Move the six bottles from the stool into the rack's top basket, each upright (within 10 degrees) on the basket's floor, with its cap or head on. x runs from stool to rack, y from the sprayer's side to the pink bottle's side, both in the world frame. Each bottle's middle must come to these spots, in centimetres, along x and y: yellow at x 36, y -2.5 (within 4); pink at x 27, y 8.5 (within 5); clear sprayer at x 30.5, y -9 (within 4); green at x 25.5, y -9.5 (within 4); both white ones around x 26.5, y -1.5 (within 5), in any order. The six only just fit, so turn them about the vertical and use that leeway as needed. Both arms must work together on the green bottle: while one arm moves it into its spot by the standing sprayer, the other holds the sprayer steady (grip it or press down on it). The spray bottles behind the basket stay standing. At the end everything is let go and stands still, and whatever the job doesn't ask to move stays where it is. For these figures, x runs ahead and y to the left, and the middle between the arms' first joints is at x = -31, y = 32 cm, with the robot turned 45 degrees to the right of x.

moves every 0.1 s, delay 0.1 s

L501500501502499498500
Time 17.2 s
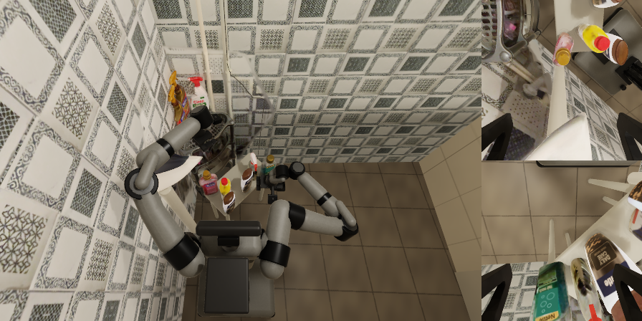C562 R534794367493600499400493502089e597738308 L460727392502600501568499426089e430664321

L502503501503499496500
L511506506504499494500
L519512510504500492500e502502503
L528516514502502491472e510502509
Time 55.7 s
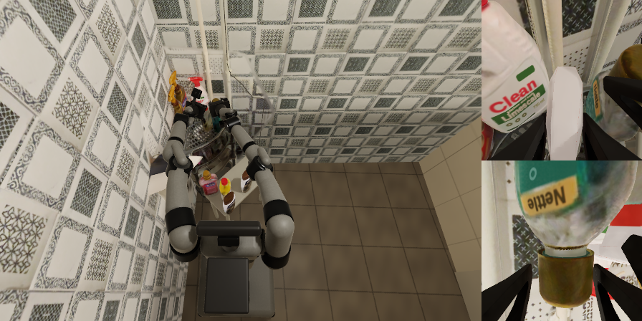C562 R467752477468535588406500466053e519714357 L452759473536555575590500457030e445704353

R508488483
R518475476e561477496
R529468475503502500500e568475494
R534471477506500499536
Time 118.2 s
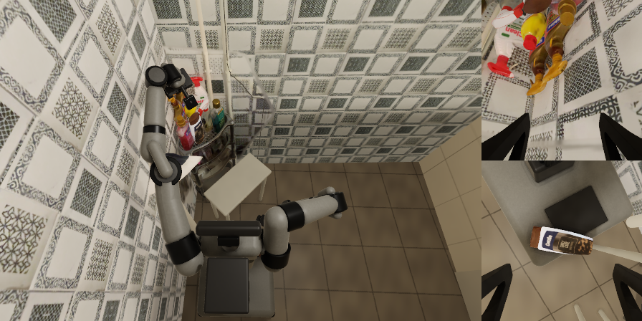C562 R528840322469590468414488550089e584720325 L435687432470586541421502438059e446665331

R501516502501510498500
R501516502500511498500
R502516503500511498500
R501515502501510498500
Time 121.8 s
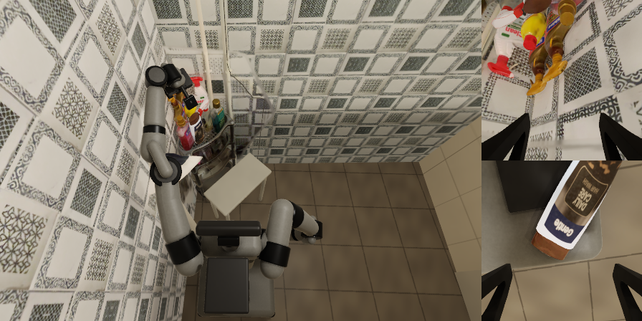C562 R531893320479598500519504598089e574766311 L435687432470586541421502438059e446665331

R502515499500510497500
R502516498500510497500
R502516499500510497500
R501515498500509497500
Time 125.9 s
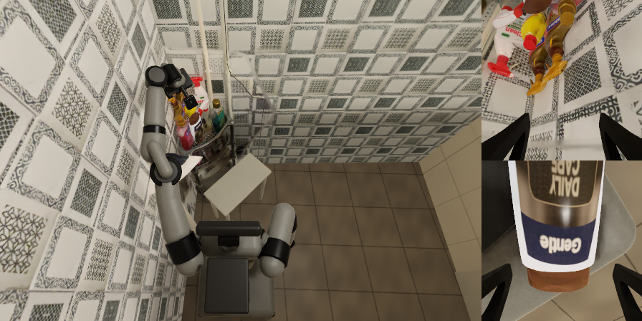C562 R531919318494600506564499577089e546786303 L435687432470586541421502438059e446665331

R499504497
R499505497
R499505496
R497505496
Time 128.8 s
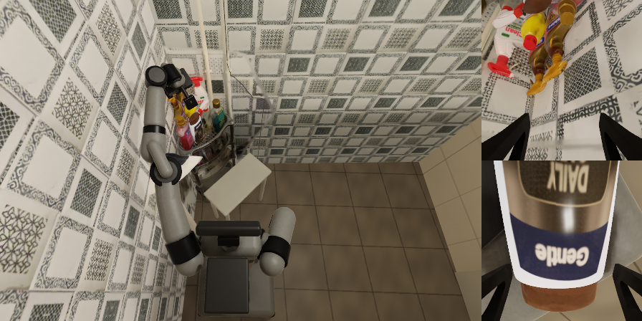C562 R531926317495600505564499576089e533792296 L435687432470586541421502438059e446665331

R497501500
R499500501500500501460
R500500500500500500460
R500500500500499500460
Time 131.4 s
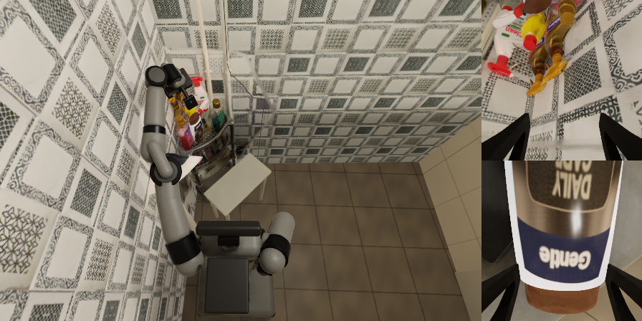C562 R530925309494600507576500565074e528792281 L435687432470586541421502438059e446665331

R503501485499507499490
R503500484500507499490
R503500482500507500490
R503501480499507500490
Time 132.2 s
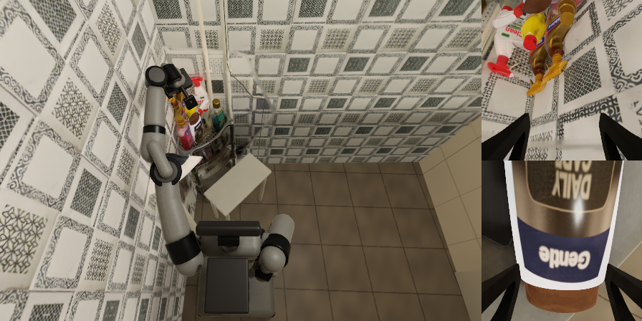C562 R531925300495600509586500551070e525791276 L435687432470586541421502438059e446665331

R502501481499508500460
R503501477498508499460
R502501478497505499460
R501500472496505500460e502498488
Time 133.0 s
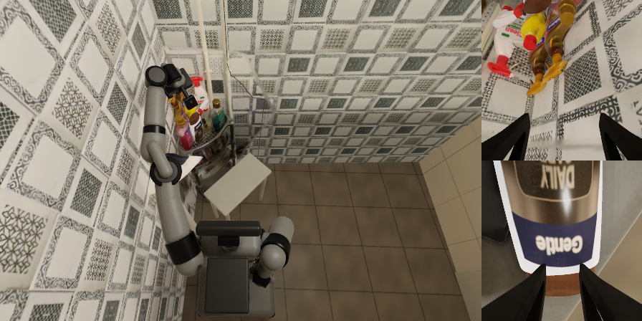C562 R533923299498599513590497543036e523790270 L435687432470586541421502438059e446665331

R497501503
hold
hold
hold
R499498498500500500540
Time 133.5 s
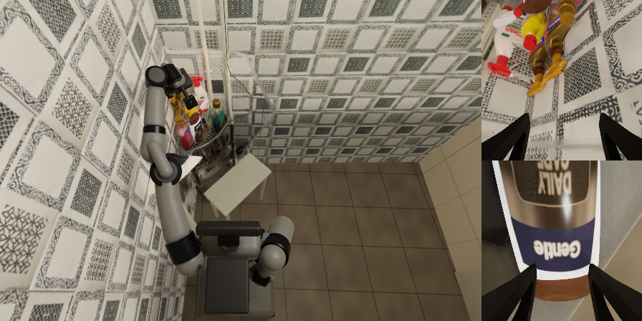C562 R532923300497599513591497542045e523790271 L435687432470586541421502438059e446665331

R501496497500500500540
R501497495499499500532
R500500491497498500512
R500501491496498500500
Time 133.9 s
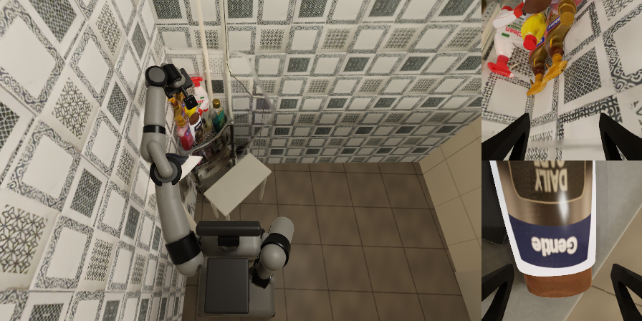C562 R533922300498599512591496542087e522790269 L435687432470586541421502438059e446665331

R501500494497498500500
R501501496497497500500
R500502497497497500500
R501502495497497500500
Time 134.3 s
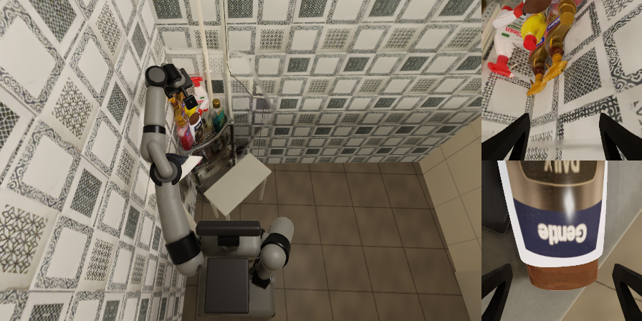C562 R533922297499600508590498544088e522790269 L435687432470586541421502438059e446665331

R501503496497497500500
R501503495497497500500
R500504496496497499500
R499505498496497499500
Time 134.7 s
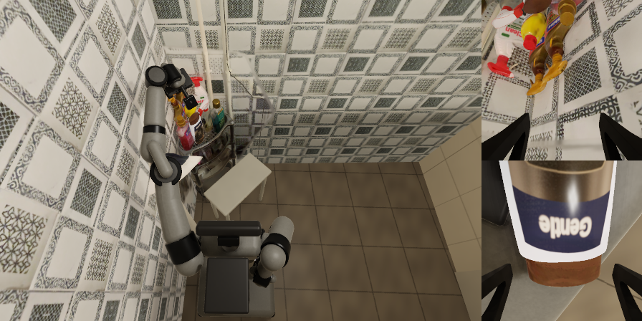C562 R534923295499600504588499547088e523790271 L435687432470586541421502438059e446665331

R499505501496497499500e510503513
R500502503e509502508
R502502503
R505504499
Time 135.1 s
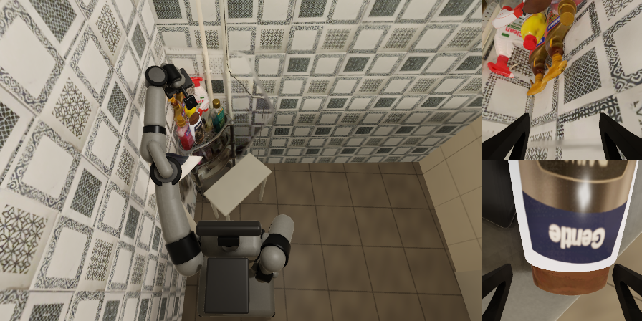C562 R533925296500600500587500550088e526791275 L435687432470586541421502438059e446665331

R502505497
R502502502
R502500504
R501500502
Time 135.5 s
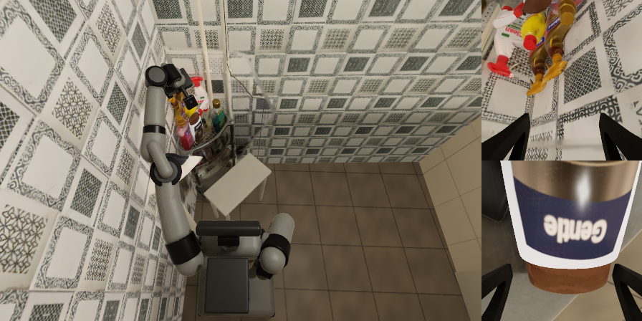C562 R534926294500600499586500550088e527792278 L435687432470586541421502438059e446665331

hold
hold
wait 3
R501501500
R502503501
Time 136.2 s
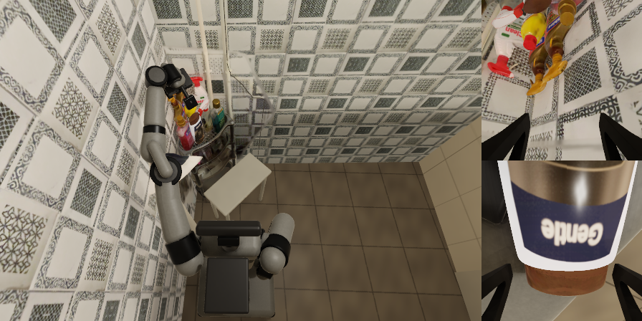C562 R534926295500600500587500550088e527792279 L435687432470586541421502438059e446665331

R503503501
R501503502
R500502502
R499501501
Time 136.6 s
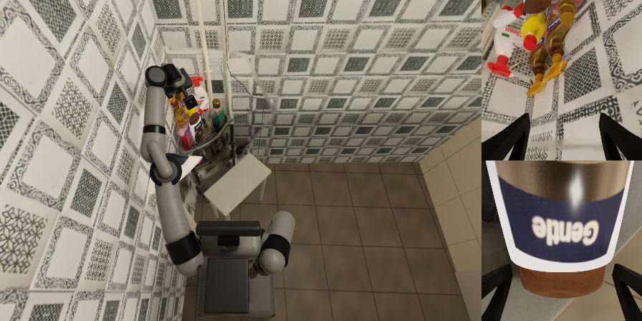C562 R535927295501600499587500549088e529792284 L435687432470586541421502438059e446665331

R499501502
hold
R498501501500499501474
R497501502500499501474
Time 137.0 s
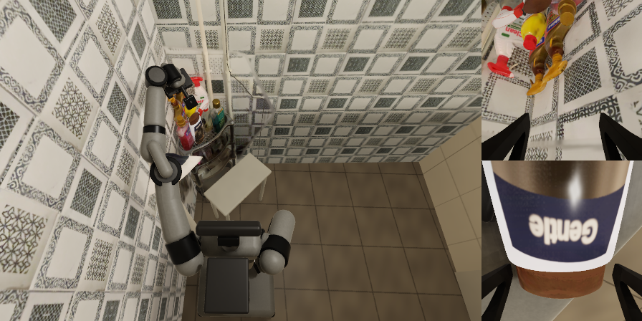C562 R535928295501600500587500549083e530792288 L435687432470586541421502438059e446665331

R498501499500500500485
R499500499500500500491
R499500500500500501491
R499501500500500501491
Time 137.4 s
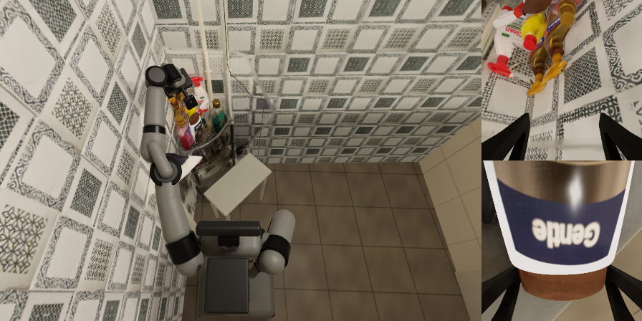C562 R535928295501600500587500550072e529792288 L435687432470586541421502438059e446665331

hold
hold
hold
hold
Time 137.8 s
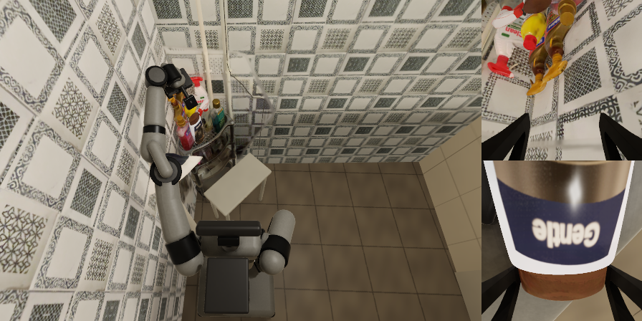C562 R535928295500600500587500550072e529792288 L435687432470586541421502438059e446665331

R501500497
R503500493
R504500490
R505500490
R505500487
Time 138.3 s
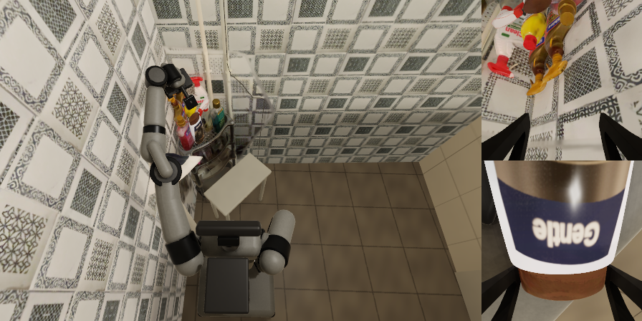C562 R535928295500600501587500550072e530792288 L435687432470586541421502438059e446665331

R507500484
R508500483
R508499483
R509499483e502499484
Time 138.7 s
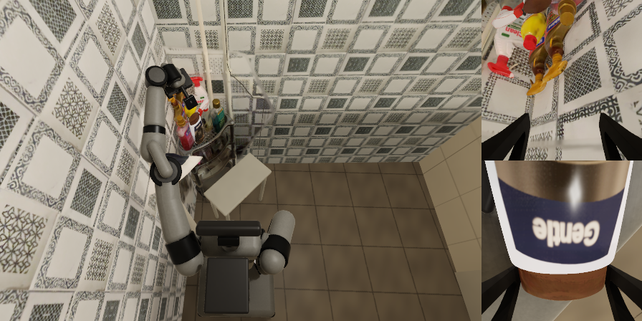C562 R536928292499600502587500550072e530792286 L435687432470586541421502438059e446665331

R508500481e504500491
R509500483
R509499483498500498490
R508499482498500498490
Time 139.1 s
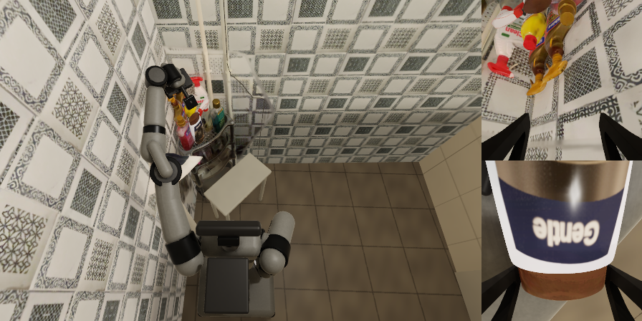C562 R537927289498600502587500550072e530792282 L435687432470586541421502438059e446665331

R509500482497500498490e505499494
R510500484
R510499484e505499492
R509499486e503499490
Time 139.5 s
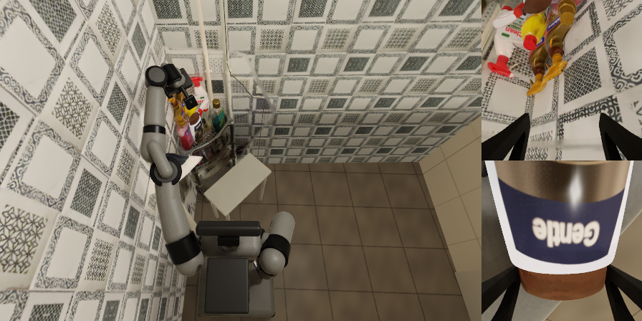C562 R539927286499600501587500550072e531792281 L435687432470586541421502438059e446665331

R508499484
R507499488
R508499487
R508499486
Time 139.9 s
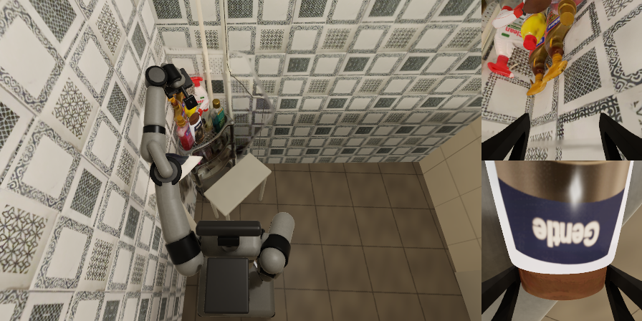C562 R540927283499600500587500550072e531792279 L435687432470586541421502438059e446665331

R509499488
R508499489
R508499489
R507499489
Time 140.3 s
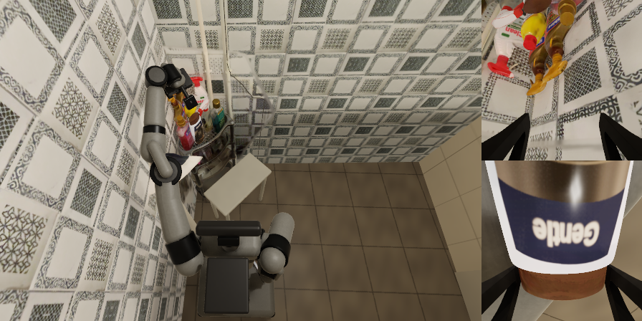C562 R541927282500600500587500550072e532792278 L435687432470586541421502438059e446665331

R507499488498500498490
R507499488
R507499487
R508499488
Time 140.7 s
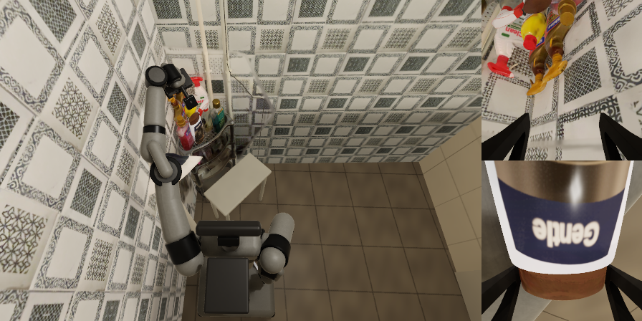C562 R541927280500600500586500550072e532792277 L435687432470586541421502438059e446665331

R508499488
R509499488
R509498487
R508499491e503499493
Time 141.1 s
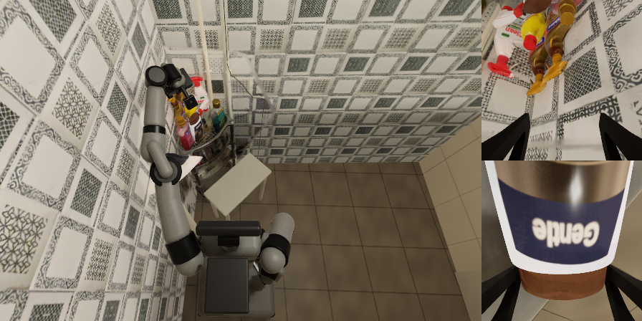C562 R542927278500600499586500550072e532792277 L435687432470586541421502438059e446665331

R505499492
R504499495
R505499498
R504500498
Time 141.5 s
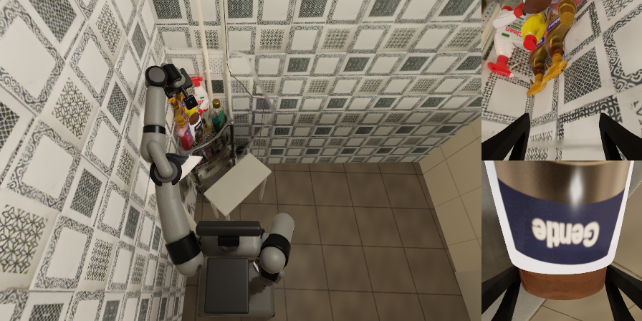C562 R543927276501600499587500550072e532791276 L435687432470586541421502438059e446665331

R504500498
R503500497
R503499499
R503499498
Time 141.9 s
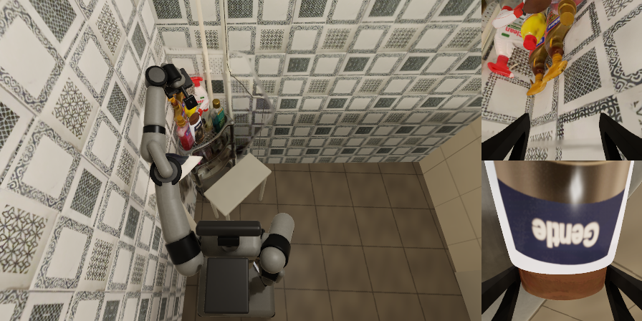C562 R543927276501600499586500550072e533791276 L435687432470586541421502438059e446665331

R502500498
hold
hold
hold
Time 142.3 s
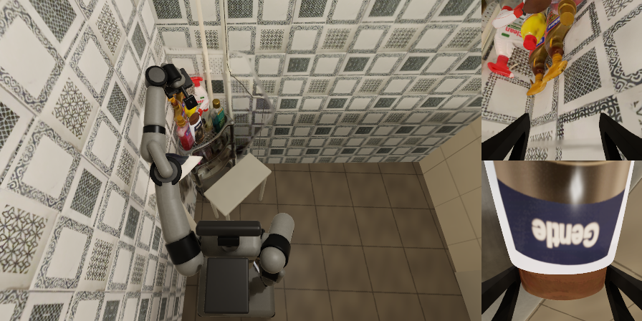C562 R544927276501600498587500550072e533791276 L435687432470586541421502438059e446665331

hold
R499500500500500500518
R500500500500500500519
R500500500500500500515
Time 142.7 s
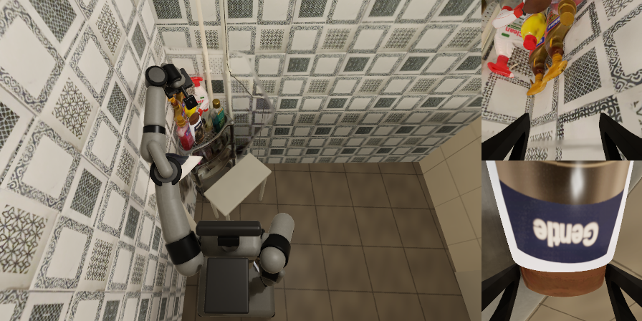C562 R544927275501600498587500550081e533791276 L435687432470586541421502438059e446665331

hold
R499500502
hold
hold
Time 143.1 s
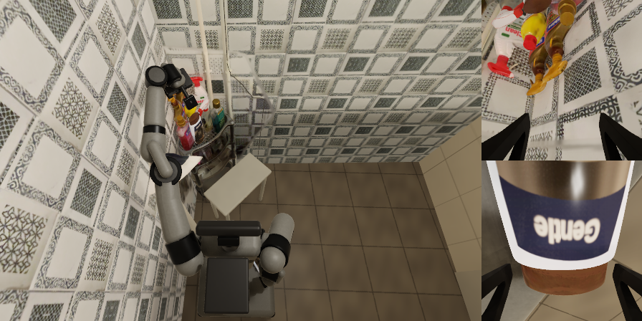C562 R544927275501600498587500550089e533791275 L435687432470586541421502438059e446665331

R498496501
R497492502
R491492503
R488495503
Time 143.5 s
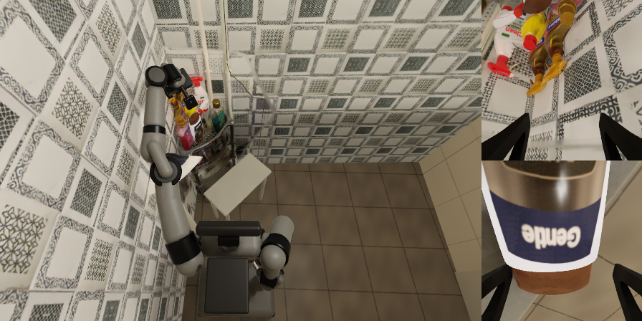C562 R545925278503600499586498550089e530790269 L435687432470586541421502438059e446665331

R489497508
R489499513
R489500514
R489500513500499502500
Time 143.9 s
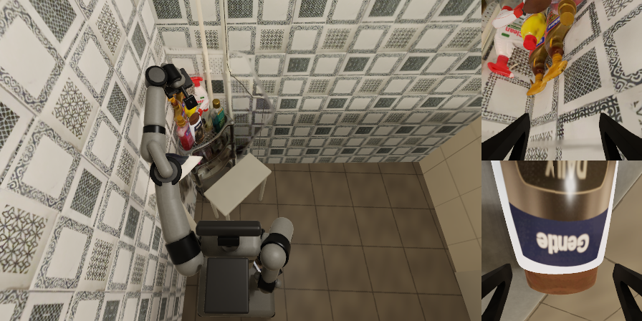C562 R542923279502600498587499550089e528789266 L435687432470586541421502438059e446665331

R488500517
R490500517
R490500516e503501504
R490500515501499501500e505501504
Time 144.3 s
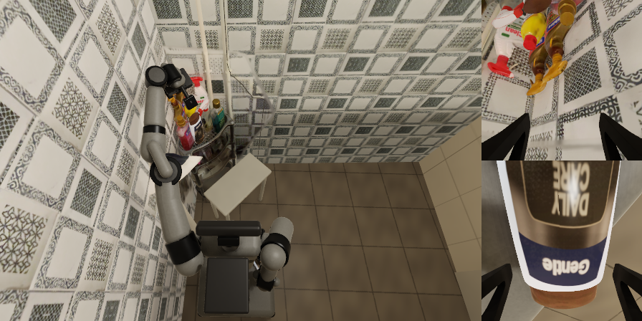C562 R538924285500600497586501550089e527790267 L435687432470586541421502438059e446665331

R493500514
R500500509
R499500506
R496500507
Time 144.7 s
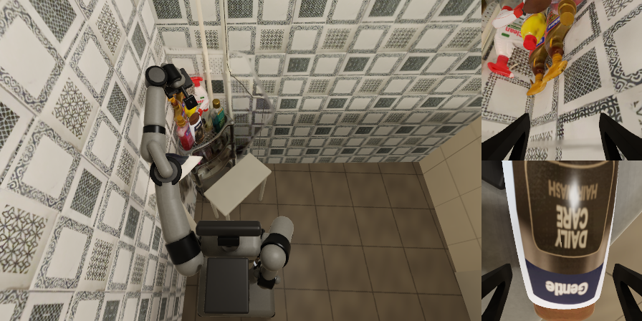C562 R536923289500600499586500551089e527790269 L435687432470586541421502438059e446665331

R494500507
R494501508
R494501508
R495501507
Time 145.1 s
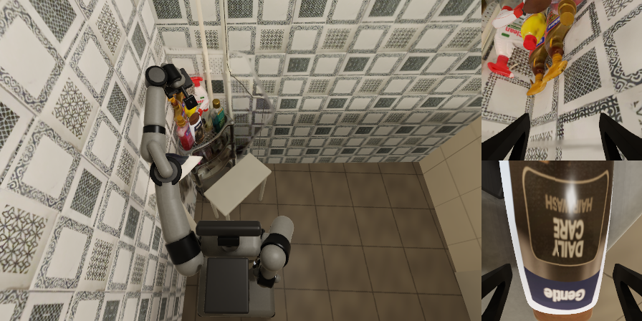C562 R535924291500600499586500550089e527790270 L435687432470586541421502438059e446665331

R495501505501499500500e505501503
R494501504e506501503
R496500504
R502500502
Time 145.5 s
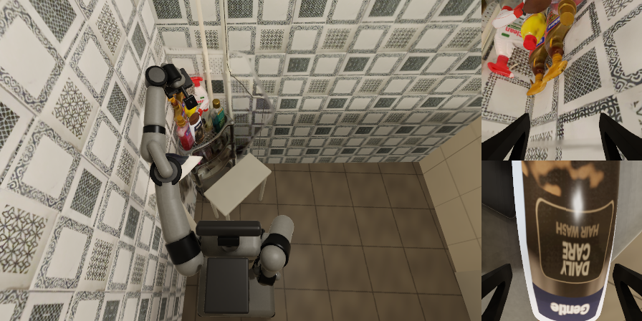C562 R532924293500600500586500551089e528791272 L435687432470586541421502438059e446665331

R500501503
R498501505
R497501505
R497502505
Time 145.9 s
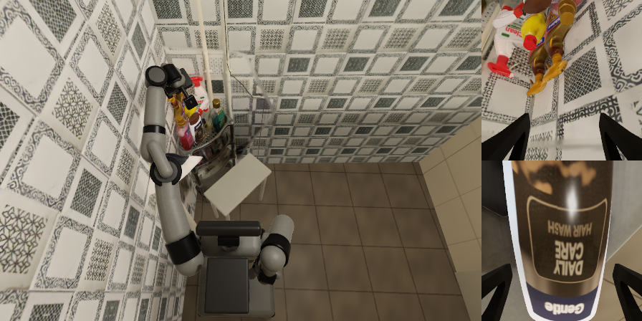C562 R533924294501600500586500551089e528791273 L435687432470586541421502438059e446665331

R496502505
R497501505
R498502504
R499503501
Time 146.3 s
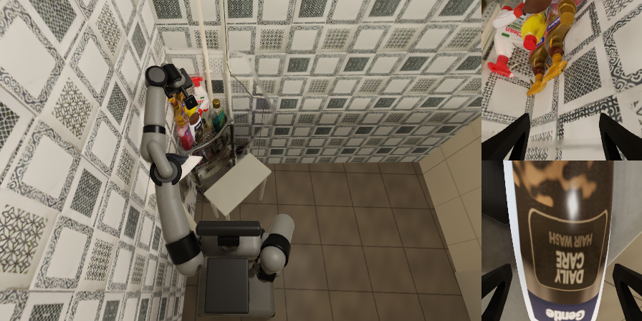C562 R532925295500600499586500551089e528791275 L435687432470586541421502438059e446665331

R499502501
R500501502
R500500502
hold
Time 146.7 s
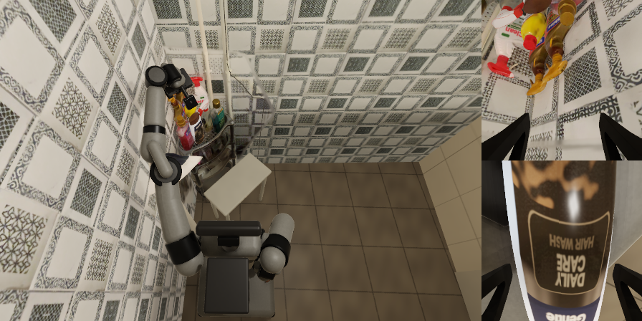C562 R532926295500600499586500551089e528792277 L435687432470586541421502438059e446665331

hold
R500501500
R499503499
R499504498
R499504502
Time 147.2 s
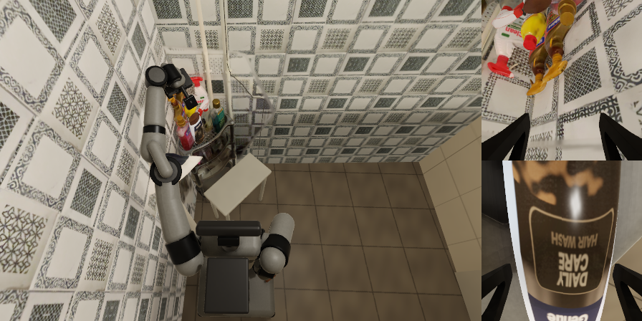C562 R532926294500600499586500551089e529792279 L435687432470586541421502438059e446665331

R500503504
R500502505
R499501504
R498501503
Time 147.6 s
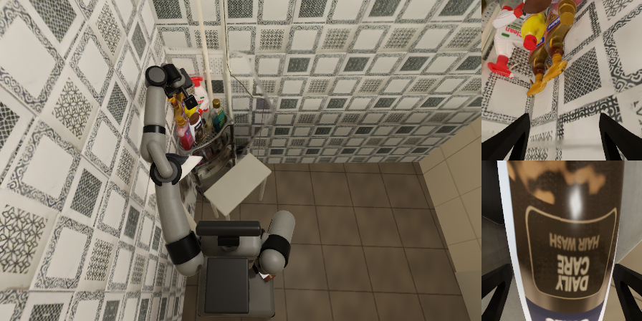C562 R533928294501600499586500551089e529792286 L435687432470586541421502438059e446665331

R498501502
hold
R497501501500499501460
R498501500500499501460
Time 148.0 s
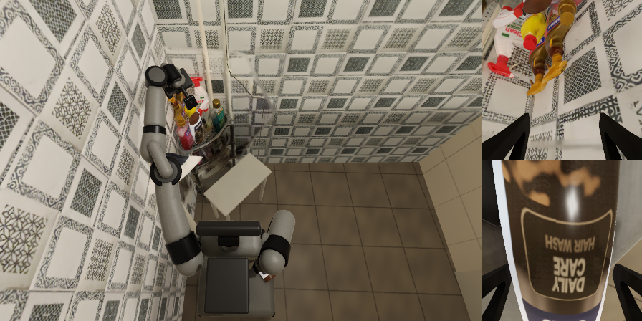C562 R533928294501600499586500551085e529792288 L435687432470586541421502438059e446665331

R500501501500500500460
R500501499500500500460
R500500500500500500460
R499501500500500501460
